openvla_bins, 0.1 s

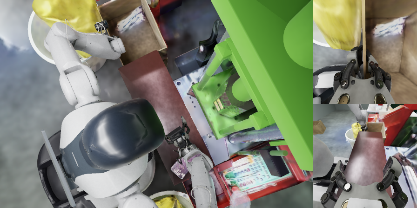R 62 90 1451, -53 -76 38, 84 -54 8, 120. L -258 -373 1755, -20 -40 89, 92 -40 3, 5. Camera 1691, 0 -15 -99

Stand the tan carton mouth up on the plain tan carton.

128 128 128 128 128 128 255 128 128 128 128 128 128 0
